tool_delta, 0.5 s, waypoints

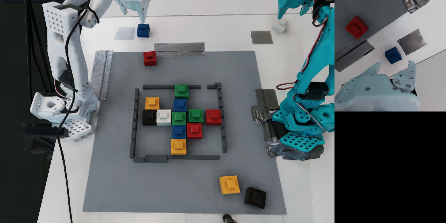R -86 383 442, 10 98 17, -83 -2 56, 45. L 291 390 445, 5 97 24, -99 8 -10, 45. Camera 463, -2 91 42, 100 2 0

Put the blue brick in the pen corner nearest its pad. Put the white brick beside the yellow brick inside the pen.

R482508537500496442476 L480479533501493564477
